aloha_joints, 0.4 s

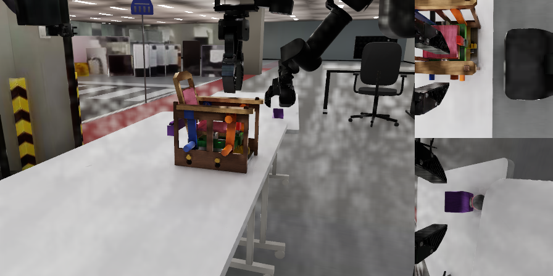R joints -18 -74 67 -82 47 34 47, 297 -714 50, 14 -70 -70, 98 20 -1, 70. L joints -87 32 -102 -111 -15 -10 -78, 348 32 214, 0 1 -100, 3 100 1, 50. Camera 174 842 318, 27 -92 -27, -96 -28 0
[-1.512, 0.558, -1.777, -1.936, -0.255, -0.180, -1.358, 0.51, -0.315, -1.287, 1.173, -1.433, 0.820, 0.602, 0.824, 0.72]

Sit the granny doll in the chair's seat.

[-1.512, 0.558, -1.777, -1.936, -0.255, -0.180, -1.358, 0.51, -0.327, -1.267, 1.177, -1.386, 0.829, 0.582, 0.830, 0.72]
